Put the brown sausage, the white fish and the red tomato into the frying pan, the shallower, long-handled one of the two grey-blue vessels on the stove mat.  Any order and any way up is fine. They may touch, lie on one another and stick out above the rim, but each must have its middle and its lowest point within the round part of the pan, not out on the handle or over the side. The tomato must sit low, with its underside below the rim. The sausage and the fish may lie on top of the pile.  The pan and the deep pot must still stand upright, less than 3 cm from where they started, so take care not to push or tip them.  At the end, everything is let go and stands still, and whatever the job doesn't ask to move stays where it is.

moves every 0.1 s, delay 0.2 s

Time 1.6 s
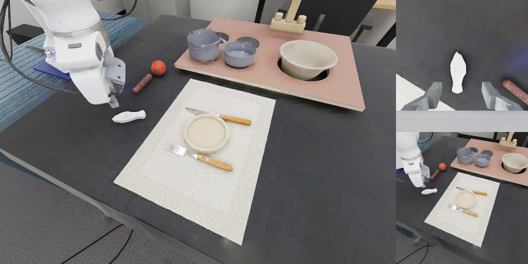C554 R441578337499600500522500403061e401433394

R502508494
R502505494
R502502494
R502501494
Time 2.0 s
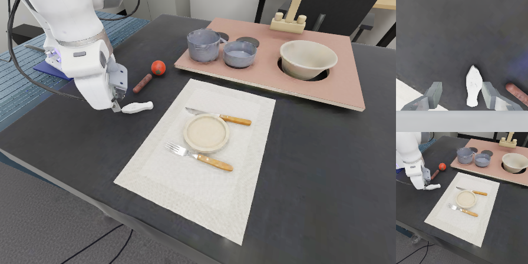C554 R441581337499600500523501403061e404434392

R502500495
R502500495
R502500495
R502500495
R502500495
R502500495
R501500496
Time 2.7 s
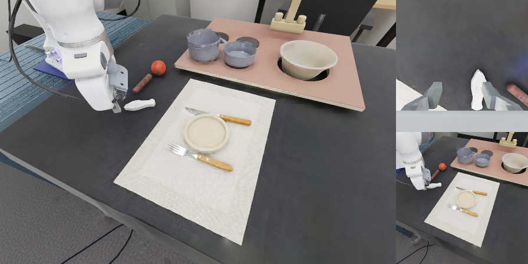C554 R441581337499600500523500403061e404434392

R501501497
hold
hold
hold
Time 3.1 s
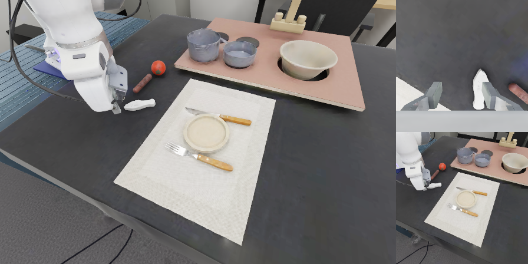C554 R441581336500600500523500403061e405435391

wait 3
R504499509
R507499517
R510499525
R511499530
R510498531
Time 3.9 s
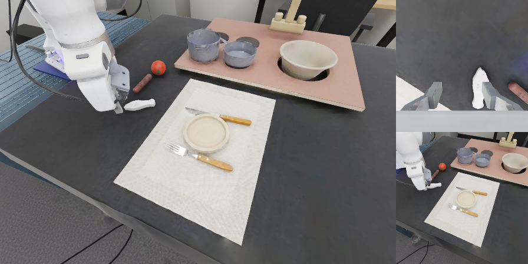C554 R443581337500600500524500403061e405435391

R507497528
R504496524
R502495520
R501494517
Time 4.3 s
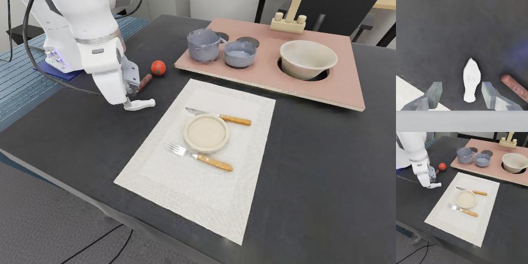C554 R447582343500600500525500403061e407435393

R500494515
R500494513
R499493512
R498493511
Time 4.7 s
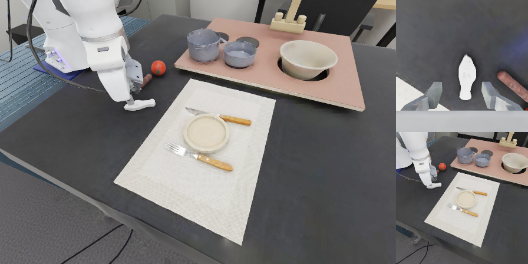C554 R448583346499600500525501403061e407435394

R498493510
R497493510
R498493510
R498493510
R498493510
R498493510
R498493510
R498493509
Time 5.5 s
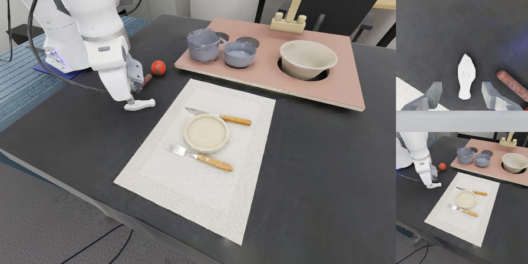C554 R448583346499600500524500403061e407434394

R497494506
R497495502
R497498499
R498500497
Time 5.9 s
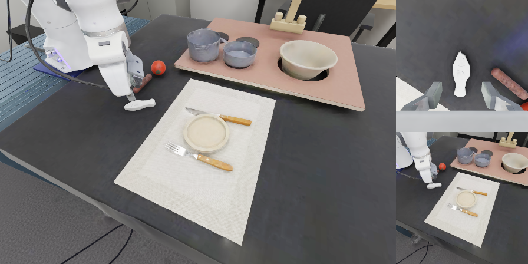C554 R448581349500600500524500403061e405433395

R499501497
R499502497
R499502497
R499502497
R500501497
R500501497
R500501497
R500501497
R500509497
R500516497
R500527497
R500538498
